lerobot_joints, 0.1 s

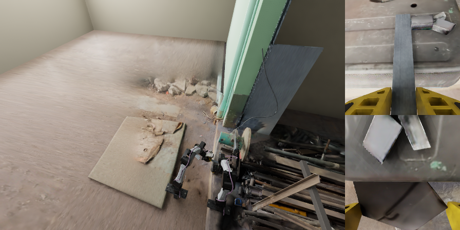R joints 11 95 66 -61 0 10, 280 -143 220, 1 0 -100, 2 -100 0, 86. L joints -14 118 81 -30 50 66, 400 -34 231, 5 -80 -59, -100 -1 -8, 24. Camera -610 5 1739, 68 26 -68, 36 -93 0
{"right_j1.pos": 11.5, "right_j2.pos": 94.7, "right_j3.pos": 65.5, "right_j4.pos": -60.6, "right_j5.pos": 0.0, "right_j6.pos": 10.2, "right_grip.pos": 91, "left_j1.pos": -14.4, "left_j2.pos": 117.6, "left_j3.pos": 81.2, "left_j4.pos": -30.3, "left_j5.pos": 49.9, "left_j6.pos": 66.1, "left_grip.pos": 25}

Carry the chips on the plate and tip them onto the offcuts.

{"right_j1.pos": 11.5, "right_j2.pos": 94.7, "right_j3.pos": 65.5, "right_j4.pos": -60.6, "right_j5.pos": 0.0, "right_j6.pos": 10.2, "right_grip.pos": 74, "left_j1.pos": -15.1, "left_j2.pos": 116.0, "left_j3.pos": 77.2, "left_j4.pos": -28.3, "left_j5.pos": 48.6, "left_j6.pos": 65.0, "left_grip.pos": 5}
